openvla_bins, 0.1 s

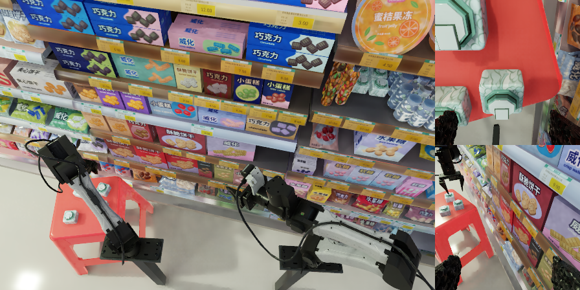R 61 117 995, -72 -34 61, 65 -64 40, 70. L -546 151 1339, 19 57 80, 31 -81 50, 71. Camera 1315, 0 -54 -84

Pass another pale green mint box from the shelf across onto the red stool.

128 128 128 128 128 128 191 128 128 128 128 128 128 195
